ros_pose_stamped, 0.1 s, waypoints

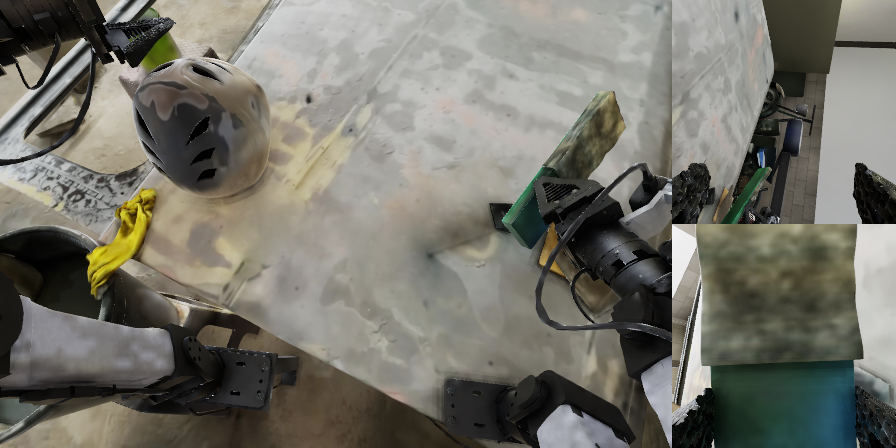R 282 -255 116, 83 24 -50, -25 -65 -72, 75. L 424 274 309, 68 -71 -20, 14 -14 98, 83. Camera 53 0 552, 36 9 -93, 11 -99 -6
right_pose: {position: {x: 0.2821, y: -0.2548, z: 0.1163}, orientation: {x: -0.813, y: 0.298, z: -0.405, w: 0.293}}
right_gripper: {position: 0.0749}
left_pose: {position: {x: 0.4241, y: 0.2739, z: 0.3087}, orientation: {x: 0.717, y: 0.290, z: 0.236, w: 0.588}}
left_gripper: {position: 0.0827}

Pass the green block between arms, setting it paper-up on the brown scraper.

right_pose: {position: {x: 0.2582, y: -0.2988, z: 0.0998}, orientation: {x: -0.868, y: 0.281, z: -0.375, w: 0.162}}
right_gripper: {position: 0.0339}
left_pose: {position: {x: 0.4356, y: 0.3489, z: 0.2720}, orientation: {x: 0.700, y: 0.351, z: 0.208, w: 0.586}}
left_gripper: {position: 0.0824}
